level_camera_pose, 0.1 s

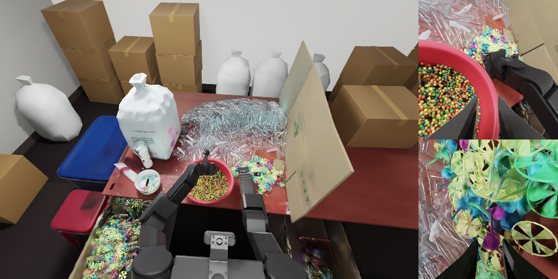R 235 1172 756, 14 74 65, 8 65 -76, 28. L 38 957 651, 69 58 44, 72 -52 -46, 23. Camera 1206, 0 74 68, 100 0 0
R559793439514574565508565424028 L510739413569558544572448454023

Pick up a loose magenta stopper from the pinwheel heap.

R559795440515575565509564424027 L510739413569558544572448454024
